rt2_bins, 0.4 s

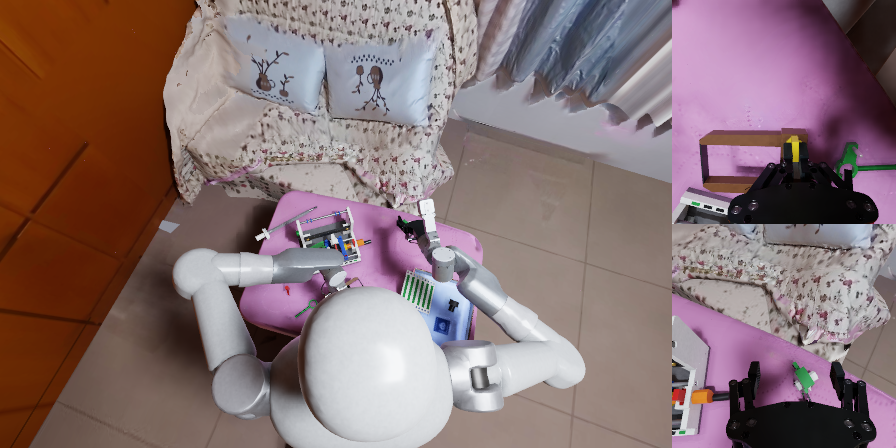R 467 -236 228, 82 10 -57, 13 -99 1, 69. L 224 13 97, -23 -13 -96, -51 86 1, 6. Camera 46 33 1262, 37 -1 -93, -7 -100 -2

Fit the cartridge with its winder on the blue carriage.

0 128 128 128 128 128 128 0 158 107 152 127 127 187 255
